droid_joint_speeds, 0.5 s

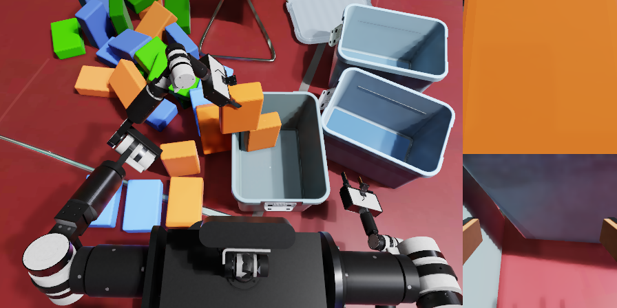R joints 68 -79 -76 -116 33 28 2, 404 -456 196, 93 3 -36, -10 -93 -35, 74. L joints -154 -102 131 -83 -54 99 10, 574 26 508, 11 -57 -82, -98 -19 0, 66. Camera -44 30 1406, 41 1 -91, 3 -100 0

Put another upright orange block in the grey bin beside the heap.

[0.00, 0.00, 0.00, 0.00, 0.00, 0.00, 0.00, 0.00, 0.05, -0.35, 0.21, 0.40, 0.15, -0.30, 0.09, 0.50]
